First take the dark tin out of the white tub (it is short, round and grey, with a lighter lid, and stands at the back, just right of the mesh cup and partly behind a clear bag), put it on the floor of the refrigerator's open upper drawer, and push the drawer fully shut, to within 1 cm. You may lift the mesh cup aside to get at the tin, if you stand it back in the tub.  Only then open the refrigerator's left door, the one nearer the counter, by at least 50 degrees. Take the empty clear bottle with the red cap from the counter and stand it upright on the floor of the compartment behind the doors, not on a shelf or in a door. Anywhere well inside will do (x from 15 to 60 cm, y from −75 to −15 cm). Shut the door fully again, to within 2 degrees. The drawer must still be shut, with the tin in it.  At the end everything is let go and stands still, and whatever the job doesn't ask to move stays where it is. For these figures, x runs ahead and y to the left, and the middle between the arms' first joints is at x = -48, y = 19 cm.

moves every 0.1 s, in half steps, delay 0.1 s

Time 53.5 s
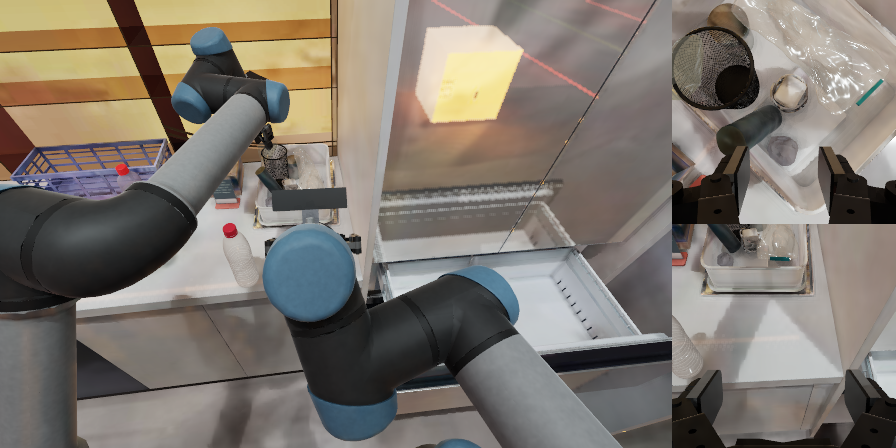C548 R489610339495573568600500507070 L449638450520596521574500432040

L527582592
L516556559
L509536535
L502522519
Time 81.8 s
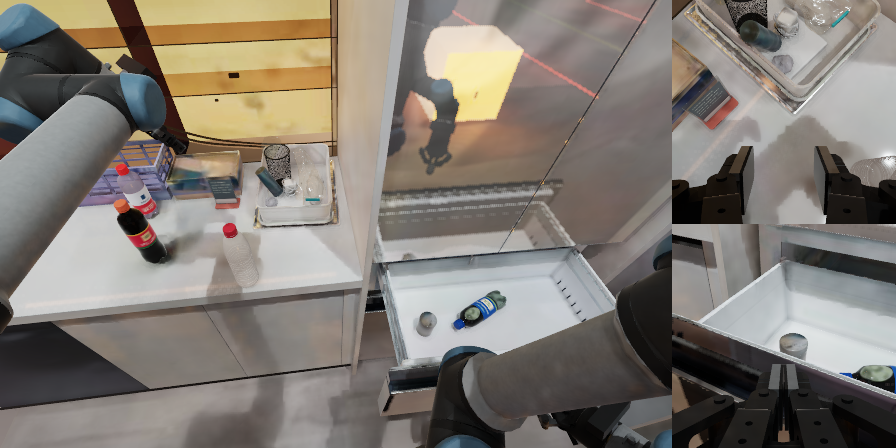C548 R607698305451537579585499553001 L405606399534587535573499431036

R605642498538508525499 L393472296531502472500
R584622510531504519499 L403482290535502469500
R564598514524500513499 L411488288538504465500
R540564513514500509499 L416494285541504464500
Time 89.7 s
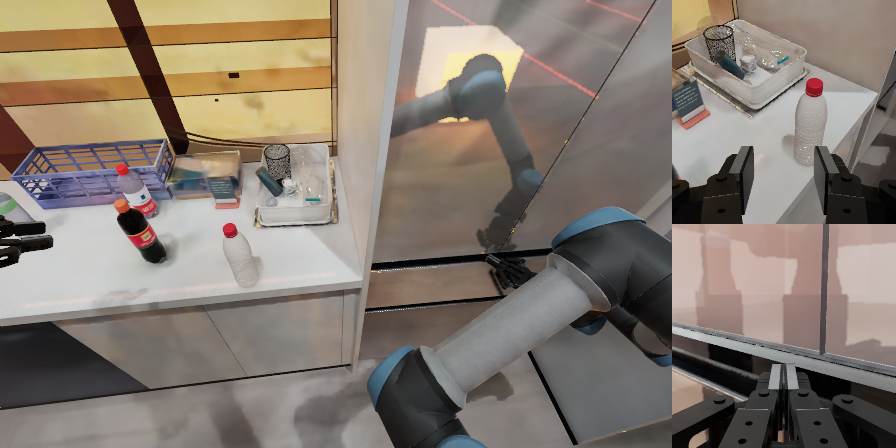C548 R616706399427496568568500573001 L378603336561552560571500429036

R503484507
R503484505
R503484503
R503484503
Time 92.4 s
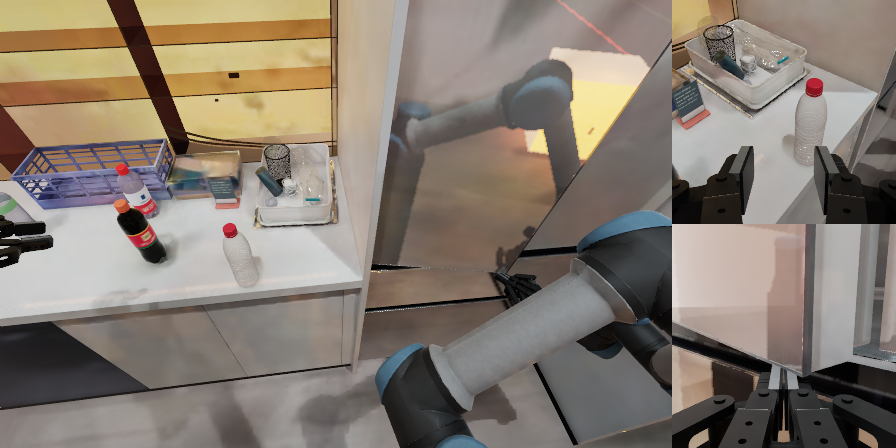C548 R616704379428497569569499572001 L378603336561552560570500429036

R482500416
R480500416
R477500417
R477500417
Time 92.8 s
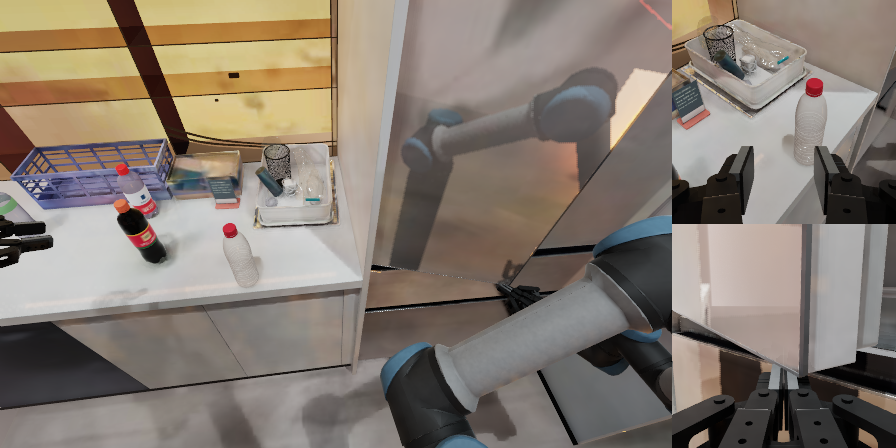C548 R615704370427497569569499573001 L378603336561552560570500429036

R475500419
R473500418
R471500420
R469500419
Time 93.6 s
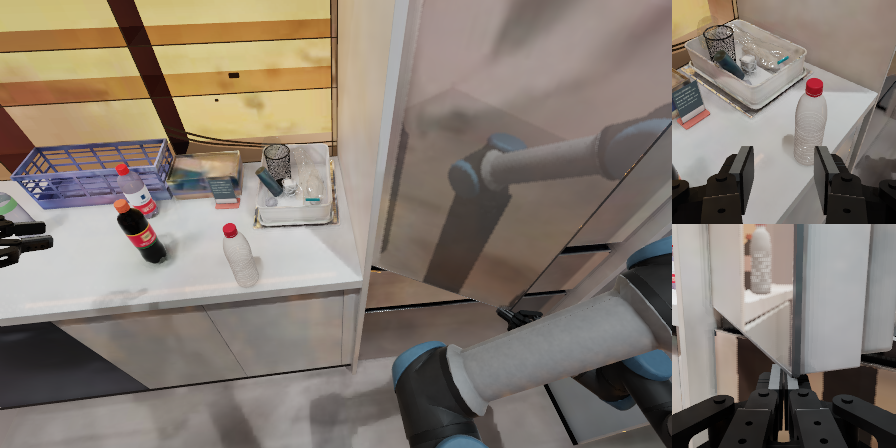C548 R608704351427497569569499573001 L378603336561552560570500429036

R457500425
R457500425
R455500427
R452500428
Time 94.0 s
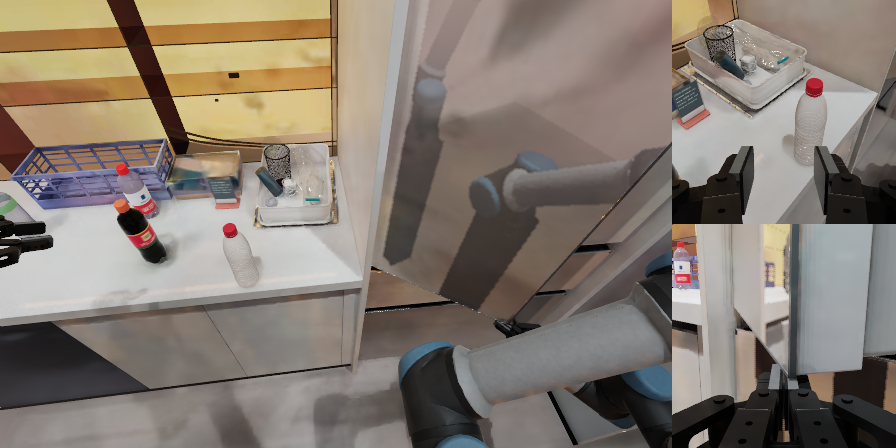C548 R603704342427497568569499573001 L378603336561552560570500429036

R450500430
R450500430
R448500431
R447500433
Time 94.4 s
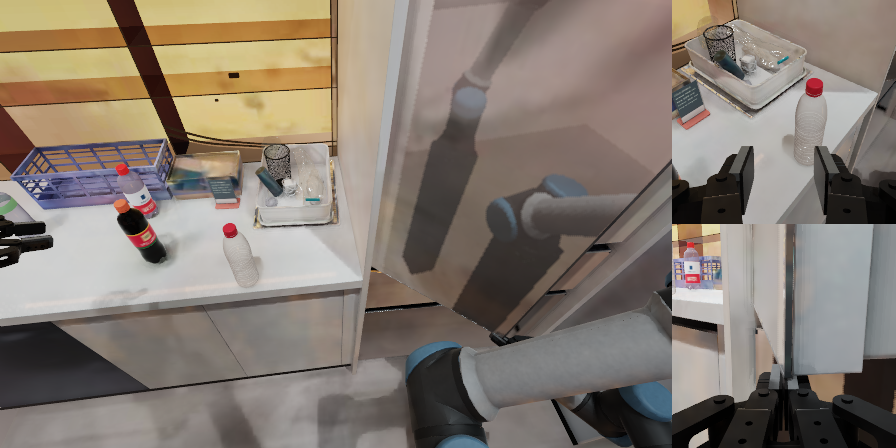C548 R598704334427497568568499573001 L378603336561552560570500429036

R447500435
R444500439
R448500446
R453500451
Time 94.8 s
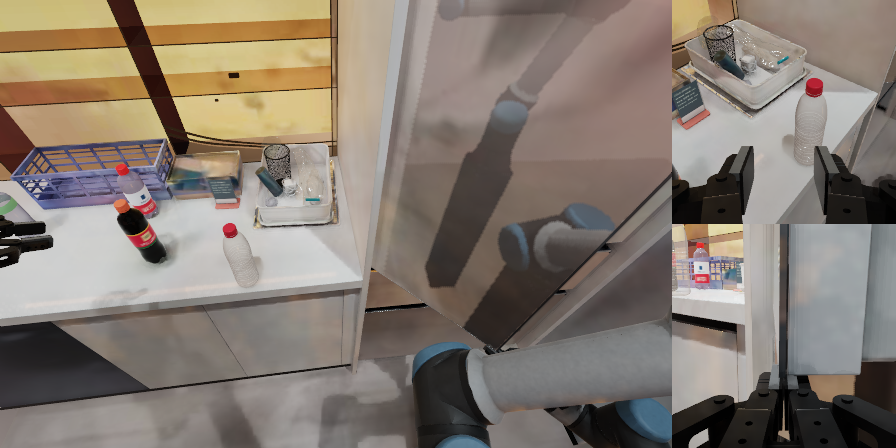C548 R592704327427497568568499573001 L378603336561552560570500429036

R463500463
R472500471
R482500482
R488500489
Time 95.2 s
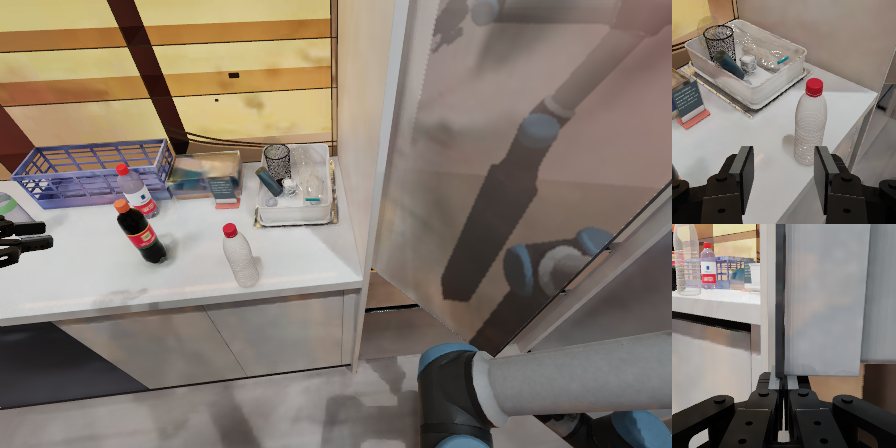C548 R587704322427497568568499573001 L378603336561552560570500429036

R493500494
R497500497
hold
hold
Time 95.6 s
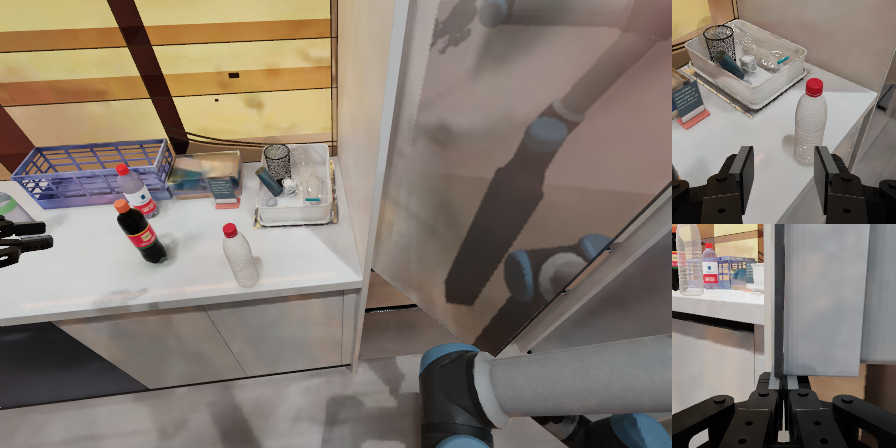C548 R587704322427497568568499573001 L378603336561552560570500429036

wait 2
R503510497
R506522493
R500530480502494482499
R497536467503488466499
R488532450505478440499
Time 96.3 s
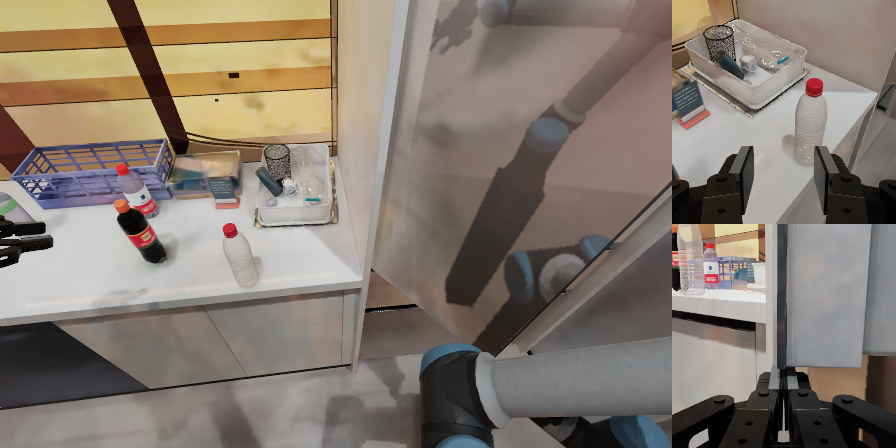C548 R586706320426498567567497574001 L378603336561552560570500429036

R484526435505472421499
R480510422506460405499
R479496409505452395499
R480476405504444390499
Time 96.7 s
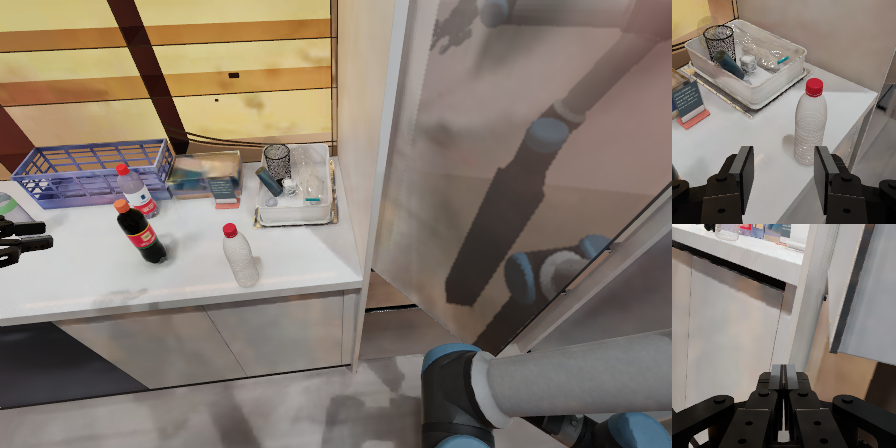C548 R584708312421522558553475581001 L378603336561552560570500429036

R479460401502438390499
R479446407496438397499
R480436416490438404499
R482428431484444413499
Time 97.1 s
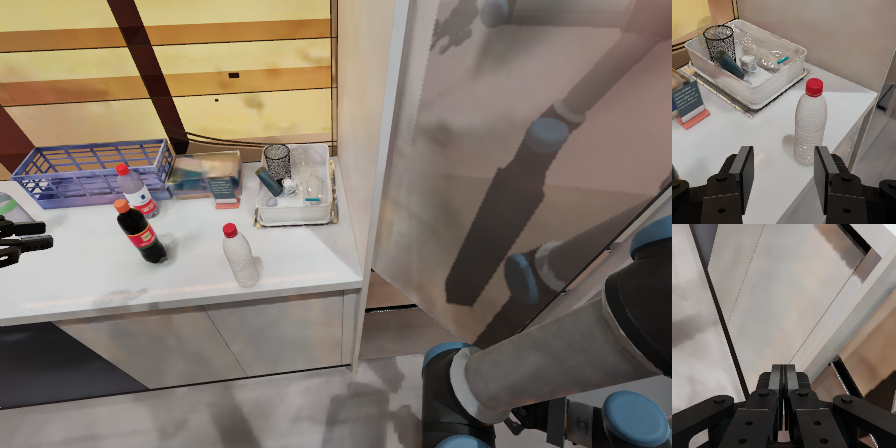C548 R580703301427556539516459590001 L378603336561552560570500429036

R484422443479448418499
R484418460476458421499
R483414474474464425499
R477410495472476424499
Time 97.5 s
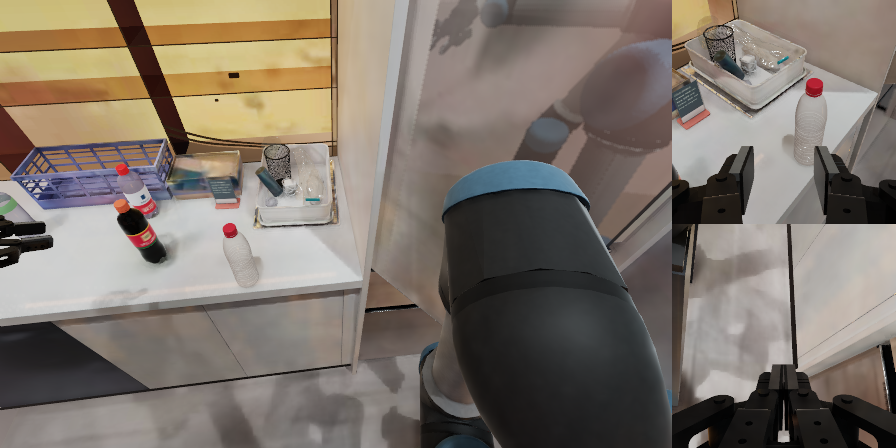C548 R578693294444581519485467593001 L378603336561552560570500429036

R471408512472484424499
R454406543477498425499
R438406568483510427499
R409410599498522436499
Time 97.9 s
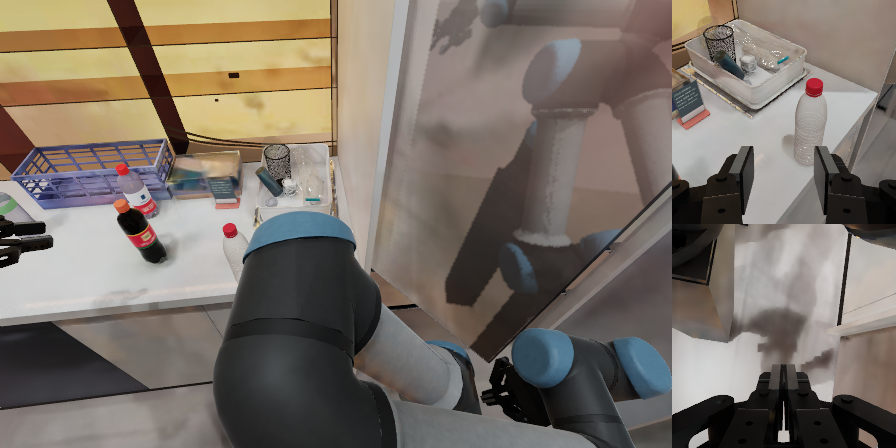C548 R574682297471595506473485595001 L378603336561552560570500429036

R385416622510532445499
R357426639523536460499
R339434647535540473499
R321442645543540489499
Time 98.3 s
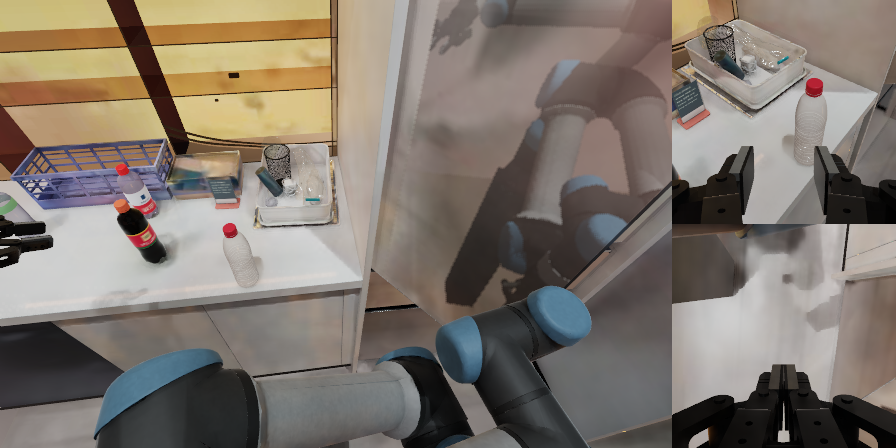C548 R561673311494599512483488598001 L378603336561552560570500429036

R307448642549538502499
R295452633552538515540
R286454625552538526540
R279452613553540538540
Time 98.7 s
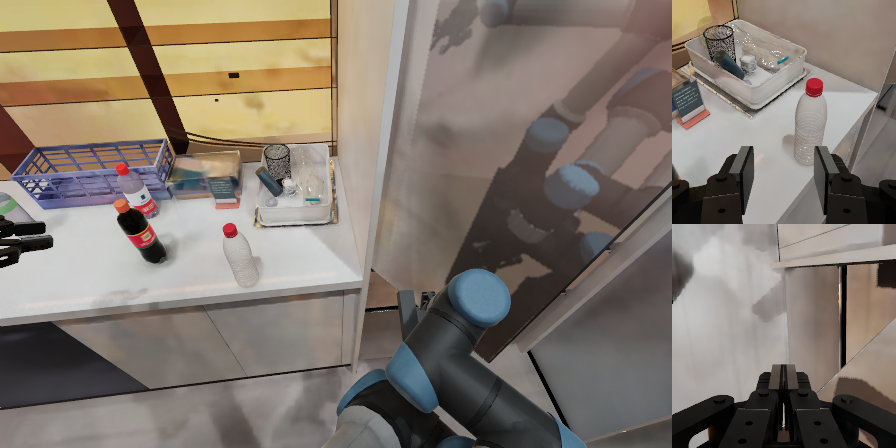C548 R539667328497595531499468595001 L378603336561552560570500429036

R272450604553542547540
R268444588553544559540
R266438578553544567535
R263432565550546581524
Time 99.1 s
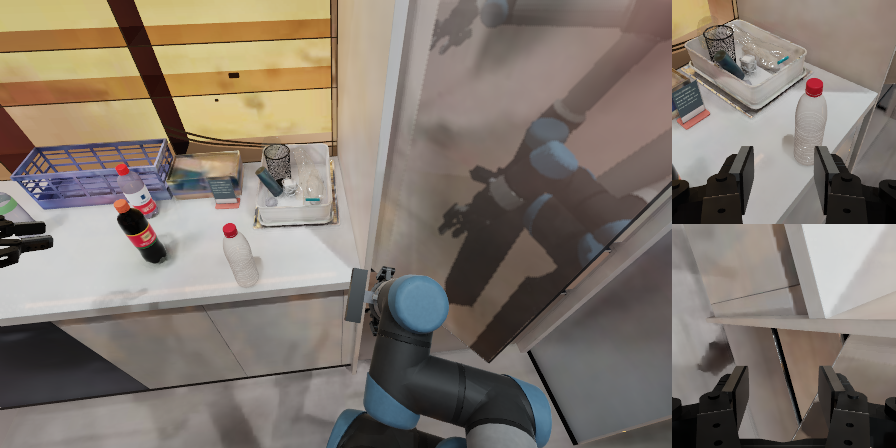C548 R513662341488584553524451584041 L378603336561552560570500429036

R261428554548546590524
R261424542545544604511
R261420534543544614500
R266416529538540623500
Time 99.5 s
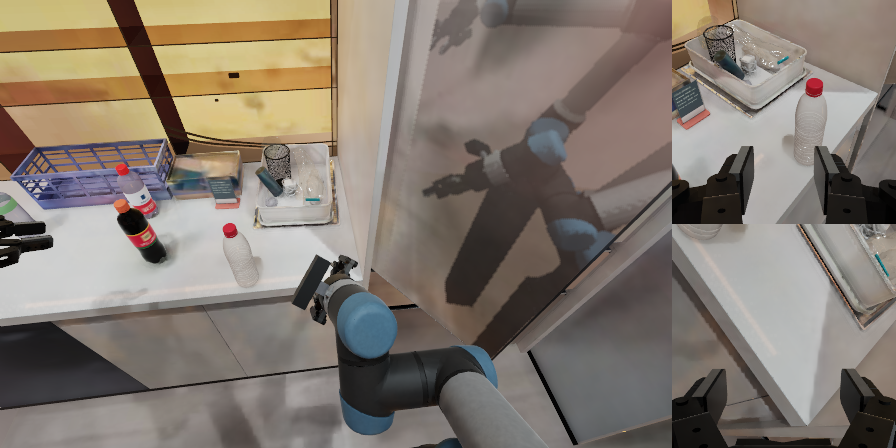C548 R486654349474565571557451566065 L378603336561552560570500429036

R269414527534538632500
R289424527529530627500
R312436526523524618500
R359460528518514588500
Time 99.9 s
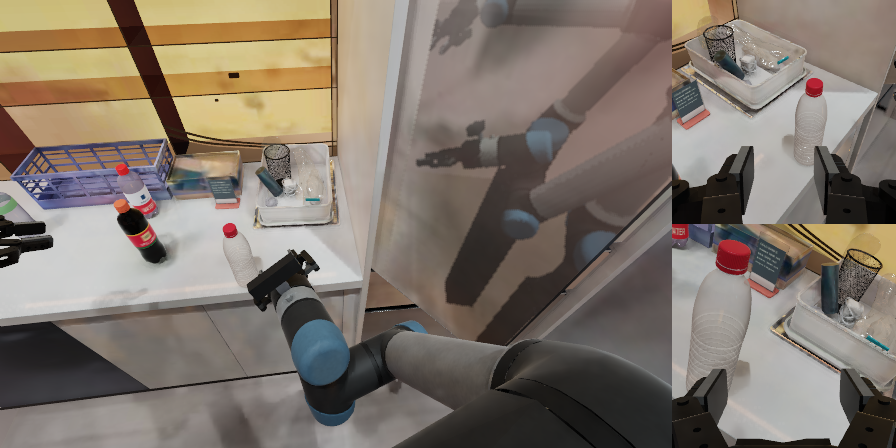C548 R460644353460536584585479549065 L378603336561552560570500429036

R399478531511508560500
R438490523506504536500
R464494517504502519500
R479496510502500511500
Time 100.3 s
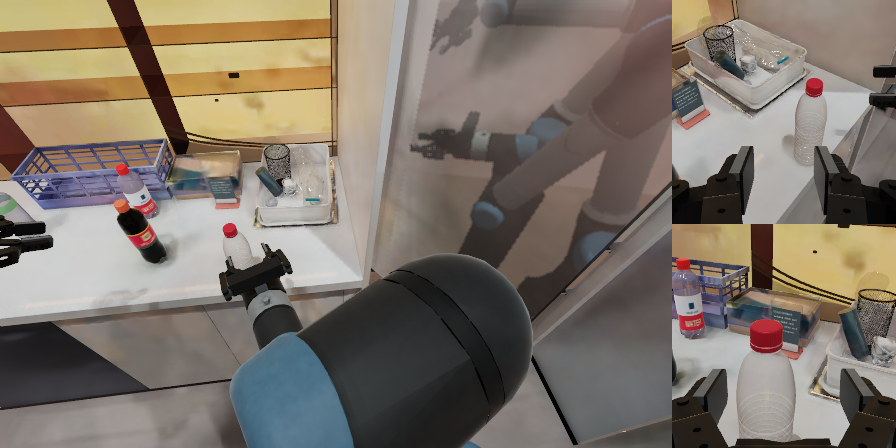C548 R449642356456523587589498545065 L378603336561552560570500429036

R487496503
R492496500
R492496498
R494496499
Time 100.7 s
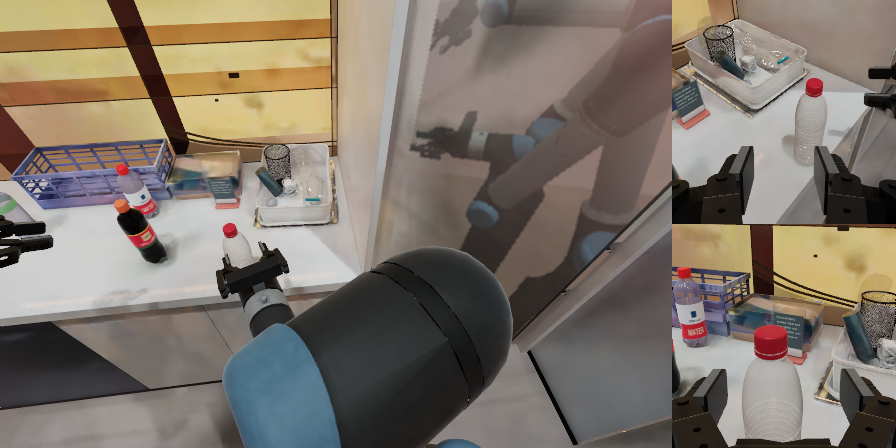C548 R448642357456522587589500545065 L378603336561552560570500429036

R496496499
hold
hold
hold
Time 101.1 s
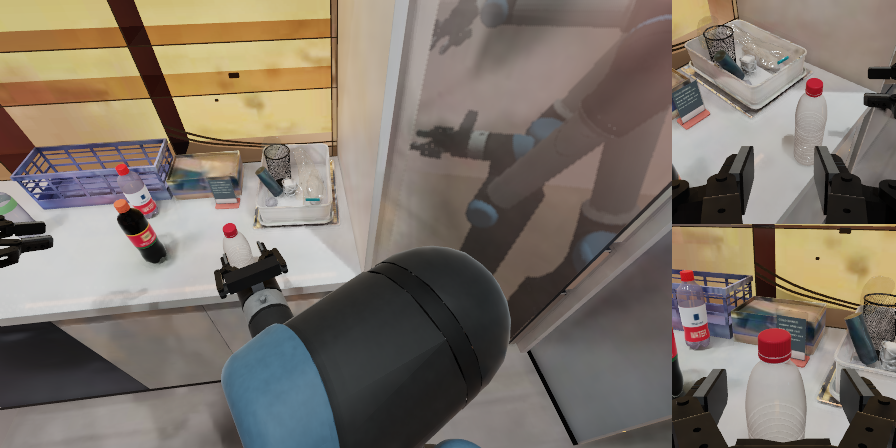C548 R448641357455521587589500546065 L378603336561552560570500429036

hold
R494504509
R488506518
R471512541
R456518560
R448524579
R441528590
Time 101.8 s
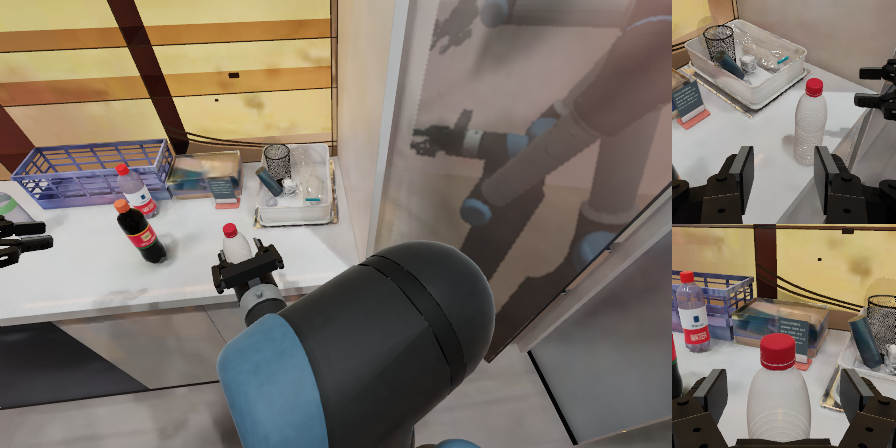C548 R444642362455521587589500546065 L378603336561552560570500429036

R448526587
R456524580
R465520566
R473518556
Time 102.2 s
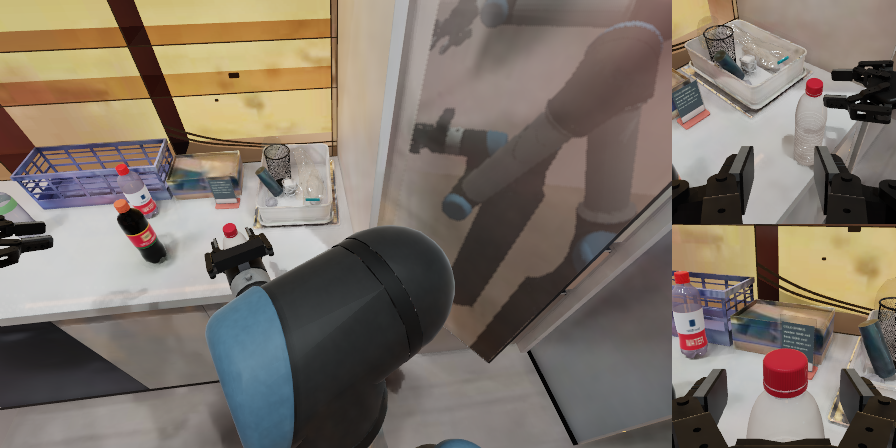C548 R437645372455521587589500546065 L378603336561552560570500429036

R484514537
R492510525
R499508516
R502506511
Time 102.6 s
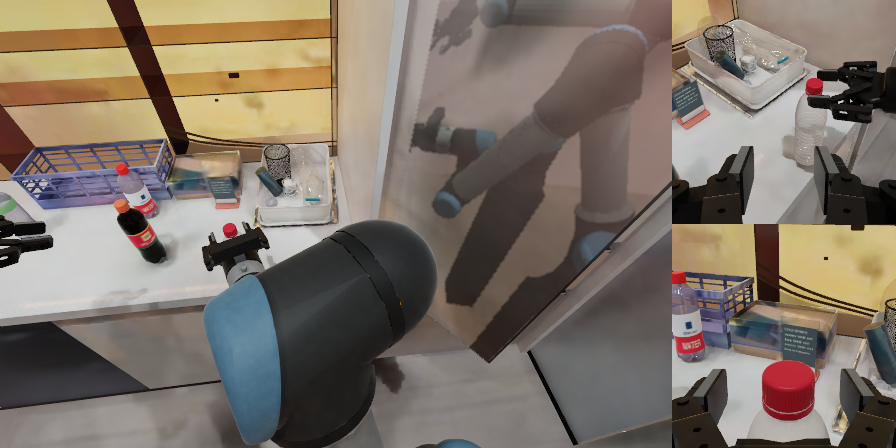C548 R435646376455521587589500546065 L378603336561552560570500429036

R503504507
R503504505
R503504505
R502504502
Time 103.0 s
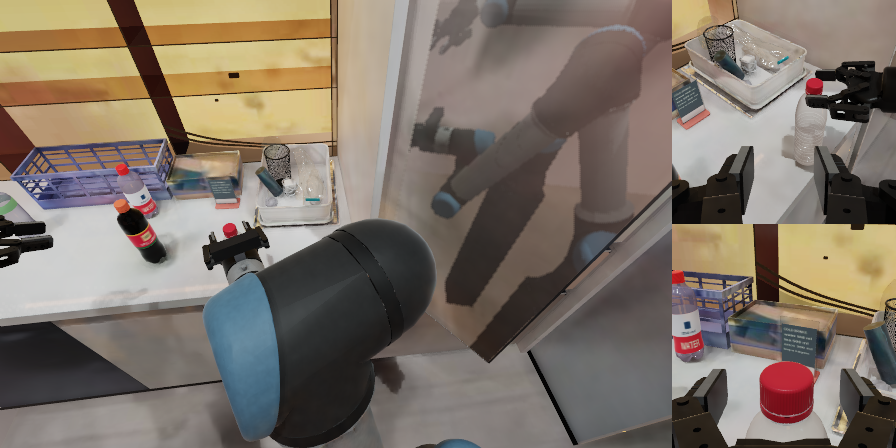C548 R435646376455521587589500546065 L378603336561552560570500429036

hold
hold
hold
hold
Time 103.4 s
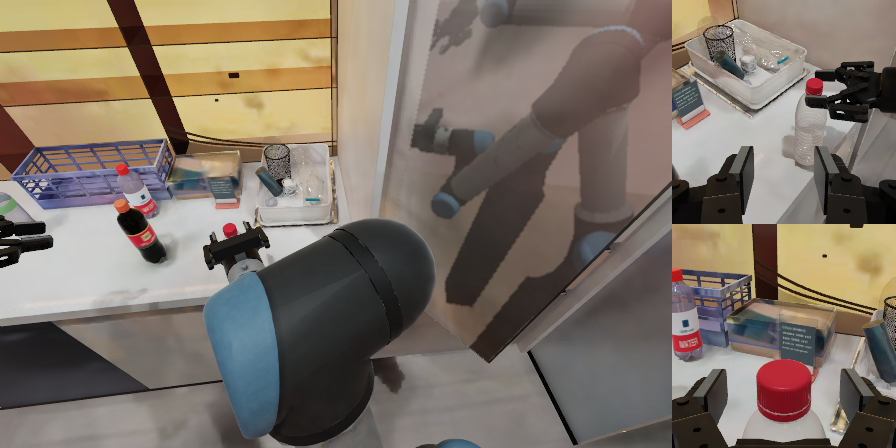C548 R435647376456521587589500545065 L378603336561552560570500429036

hold
R500498500500500500460
R500498500500500500460
R500498500500500500460
hold
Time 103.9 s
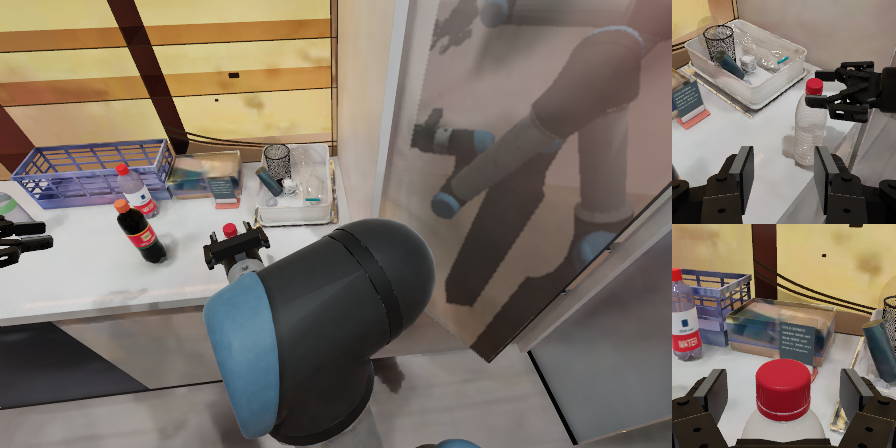C548 R436647376456521587589500545050 L378603336561552560570500429036

R500498500500500500460
R500498500500500500465
R500498500500500500471
R500498500502500500471
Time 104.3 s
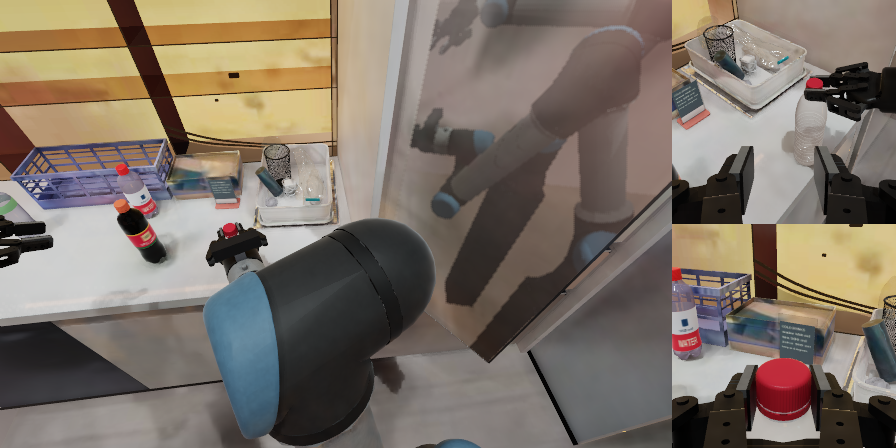C548 R436647377456522587589500545029 L378603336561552560570500429036

R500498498502500500471
hold
hold
hold
hold
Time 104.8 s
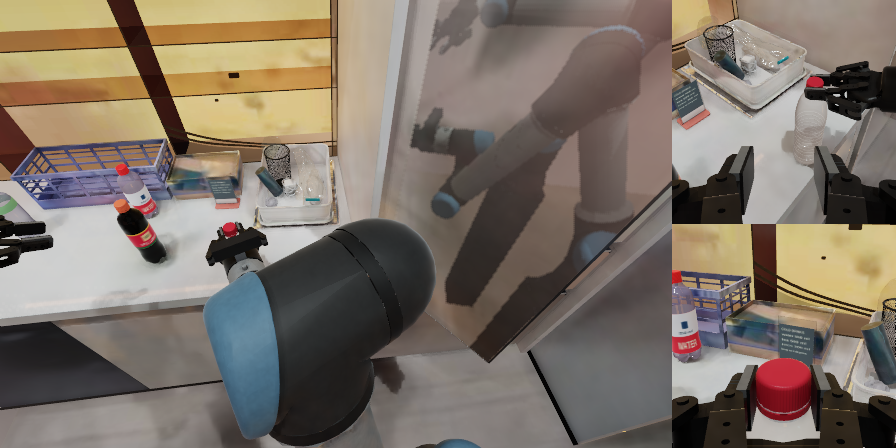C548 R436646376456521587589500545029 L378603336561552560570500429036

hold
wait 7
R500486498
R501472496
R510448490497488497490
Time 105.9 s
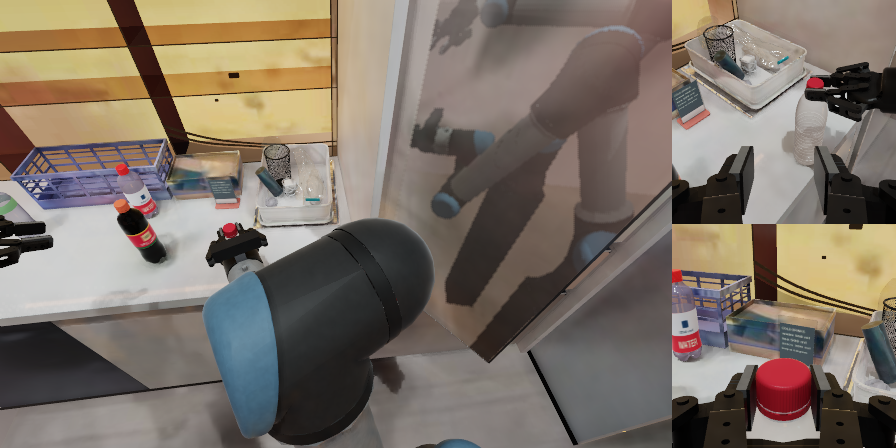C548 R436646376456521587589500545029 L378603336561552560570500429036

R520426484495476495490
R547412465490454488490
R570406450486434481490
R601404432483422474490
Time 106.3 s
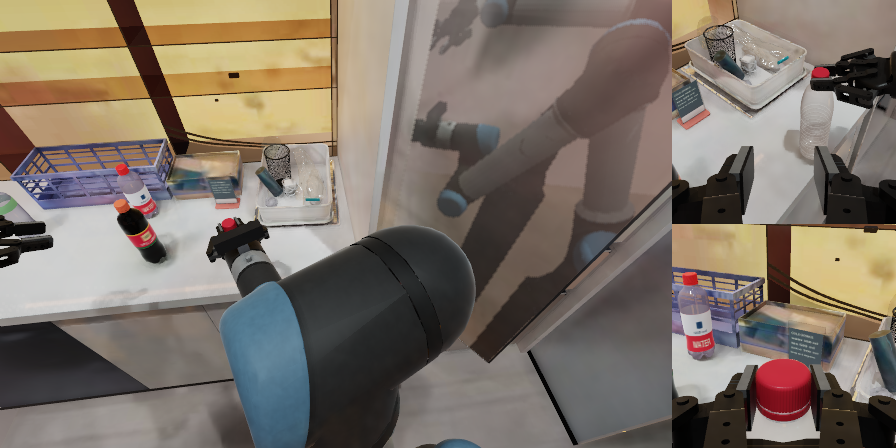C548 R438638374446526580583498556029 L378603336561552560570500429036

R623404416484414472490
R634406413485418476490
R638408412487424483490
R632410420491438494490
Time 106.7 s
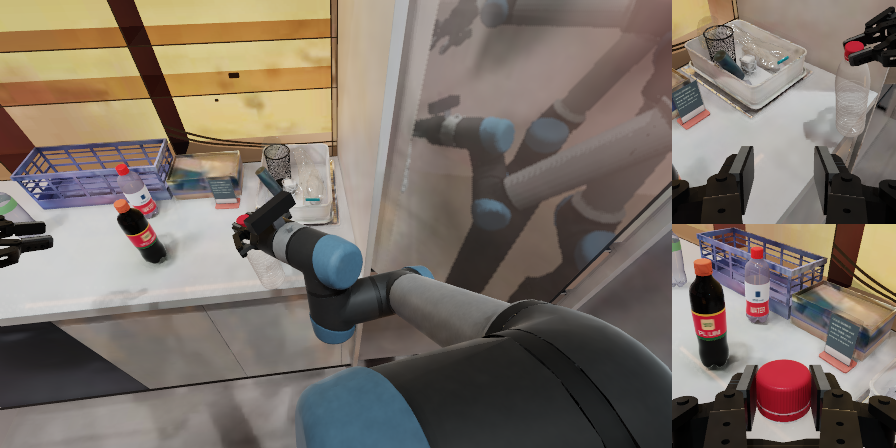C548 R453628365427540555558494581029 L378603336561552560570500429036

R628412430493448503490
R622414439494460509490
R618416446495470515490
R617416450496480520490
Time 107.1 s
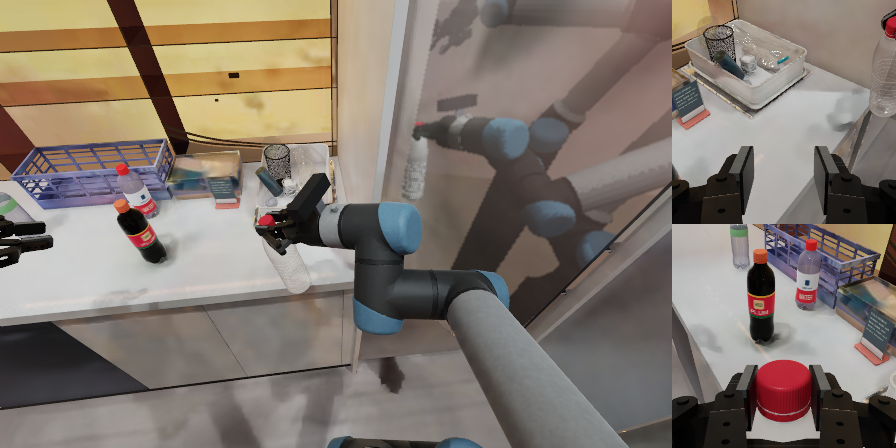C548 R466620358418543537540497592029 L378603336561552560570500429036

R617418452497488522490
R622420449497498522490
R627422446499506522490
R637424438498514518490
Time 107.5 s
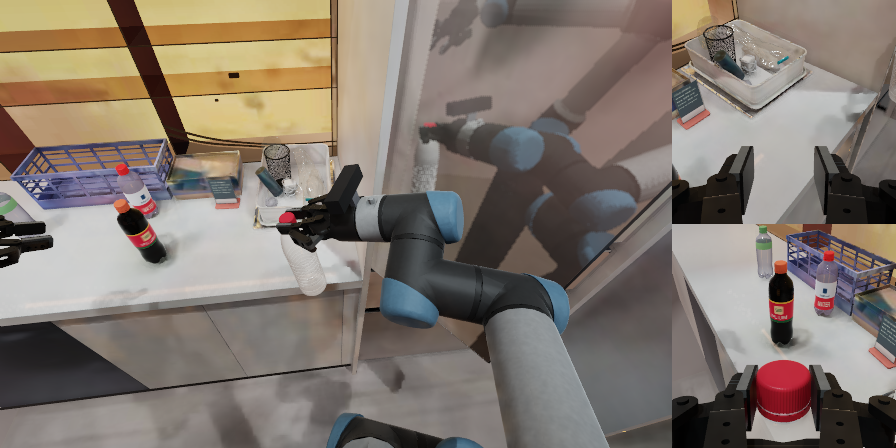C548 R477614354413538532535502594029 L378603336561552560570500429036

R646424430499522516490
R667420412500526510490
R687416396499530504490
R706404371505524497490
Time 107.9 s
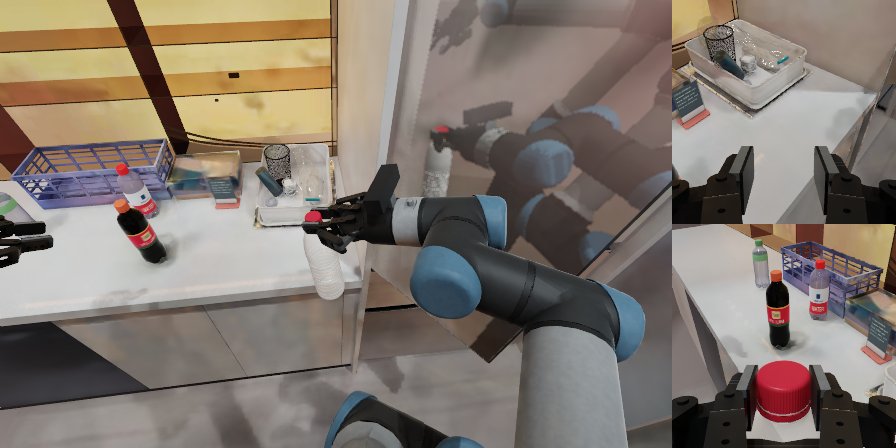C548 R491609350414536536540504592029 L378603336561552560570500429036

R724390348512518492490
R735380324526504485490
R740372303537490480490
R737372288546478479490
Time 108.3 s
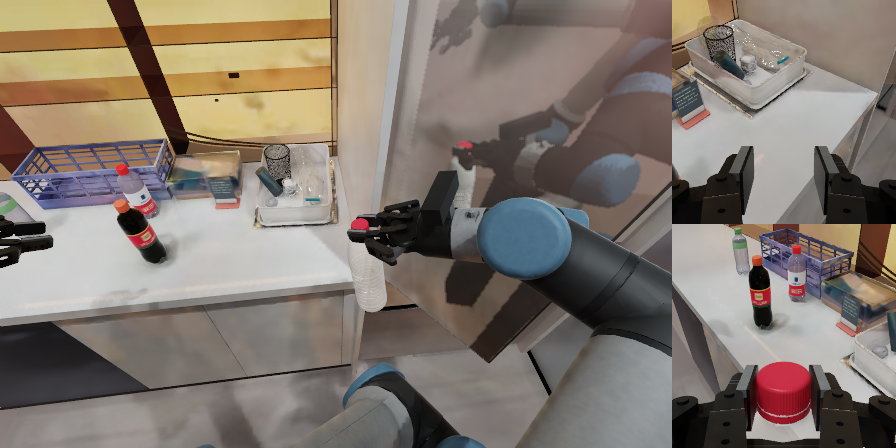C548 R514605339419542541546502589029 L378603336561552560570500429036

R732378281552468479490
R734396283546468486490
R732418291537472492490
R730446321516488503490
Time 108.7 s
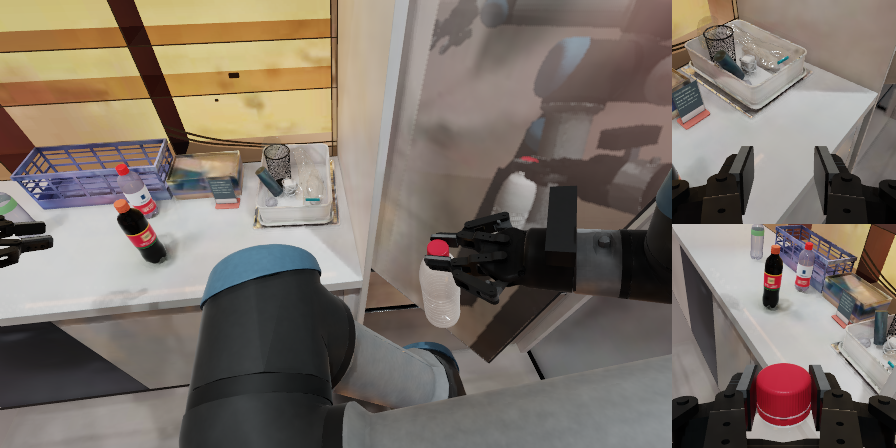C548 R541593316418541539535483592029 L378603336561552560570500429036

R725472351495504513490
R731498401479522522490
R740518440469534528490
R741538495472542527490
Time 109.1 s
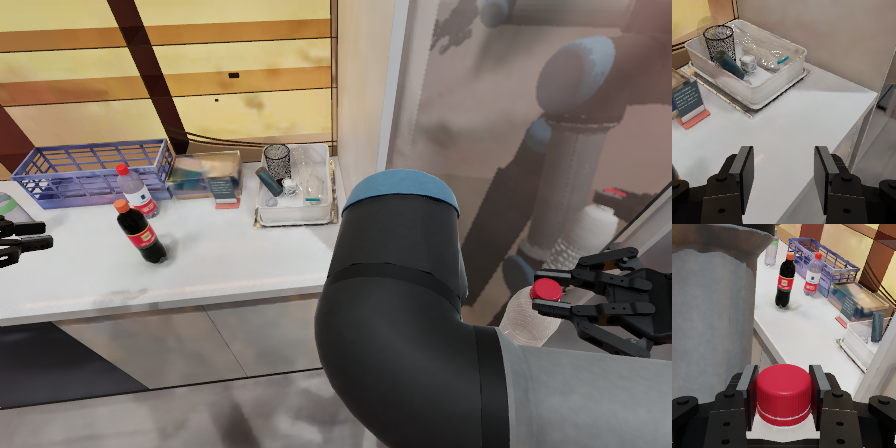C548 R569590300416537540538488591029 L378603336561552560570500429036

R739552538477546522490
R726562589489544512490
R712566624501542504490
R679568664510536500490
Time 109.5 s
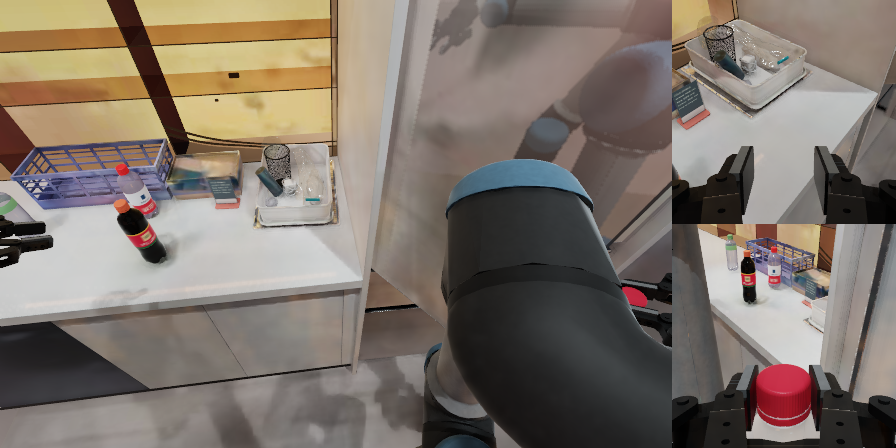C548 R597596306422534552555499583029 L378603336561552560570500429036

R650570693515530497490
R600572716514522501490
R558574730513516505490
R508574735508506510490
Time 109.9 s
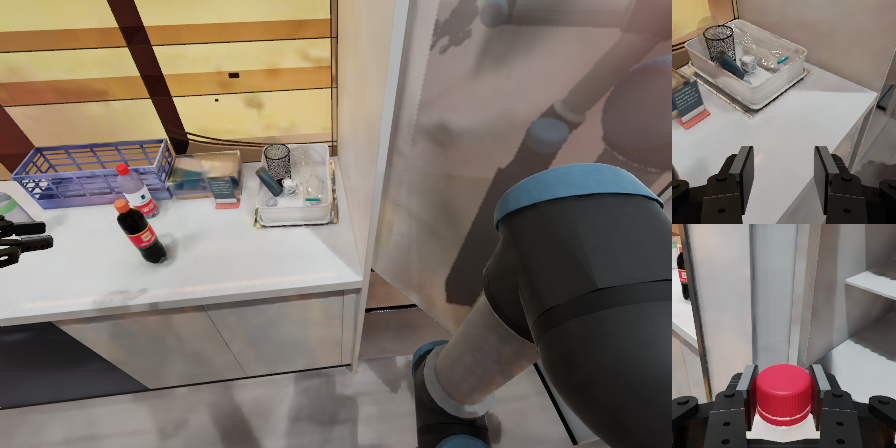C548 R613604329428531563564494576029 L378603336561552560570500429036

R470572737503500513490
R445564715499496512490
R431554692497492512490
R437540648496494507490
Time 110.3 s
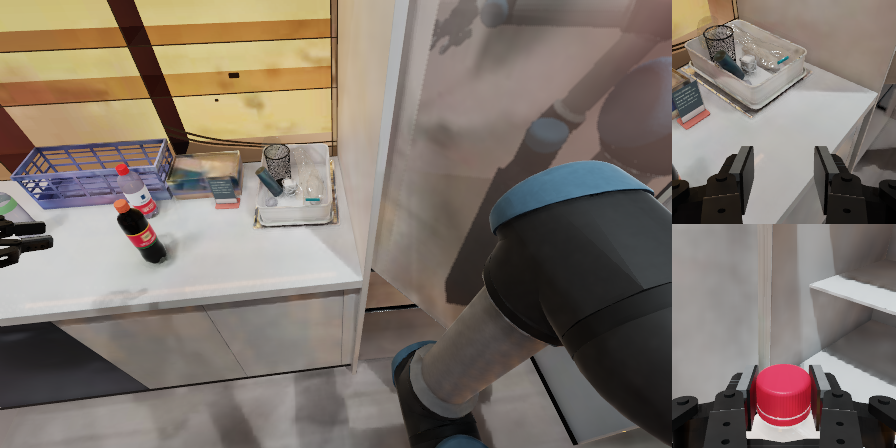C548 R610613356427526563565497576029 L378603336561552560570500429036

R447530611497494505490
R464518570
R478512542
R489506522
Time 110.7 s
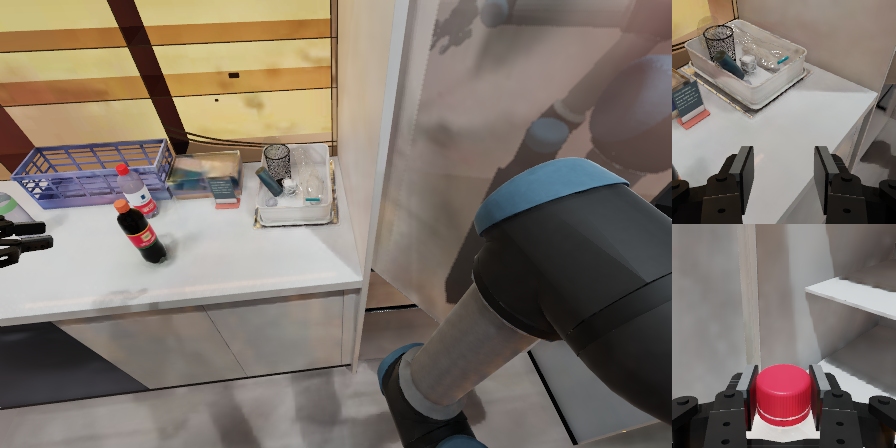C548 R604616368425525561563499578029 L378603336561552560570500429036

R495502511
R499502506
hold
hold
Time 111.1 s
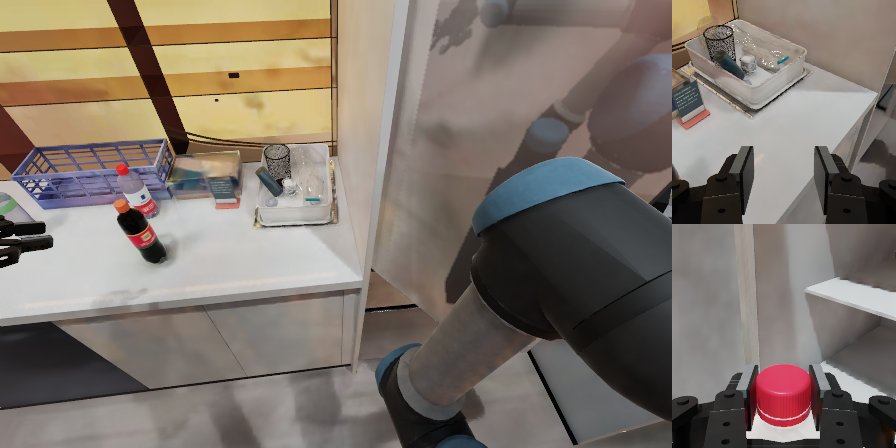C548 R603617370425525561562499578029 L378603336561552560570500429036

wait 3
R494502511
R487506522
R468516554498496500490
R451524583496494501490
R437536611494494499490
